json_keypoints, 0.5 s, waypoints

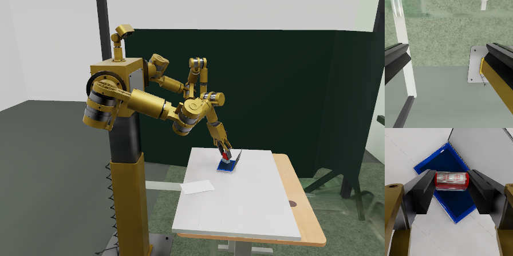R 515 -8 77, 31 28 -91, 68 -73 1, 39. L 354 475 137, 0 -3 -100, 0 -100 3, 91. Camera 482 -1497 774, -10 93 -34, 99 10 0
{"right": {"points": [477.8, -41.8, 186.1, 494.7, 13.6, 76.8, 535.2, -30.0, 77.2]}, "left": {"points": [353.9, 478.6, 257.2, 354.5, 419.1, 139.2, 354.1, 530.0, 135.4]}}

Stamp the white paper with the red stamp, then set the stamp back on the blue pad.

{"right": {"points": [480.8, -36.3, 170.3, 510.2, 5.0, 61.1, 523.9, -9.6, 61.1]}, "left": {"points": [353.9, 478.7, 257.2, 354.6, 419.2, 139.2, 354.1, 530.1, 135.4]}}
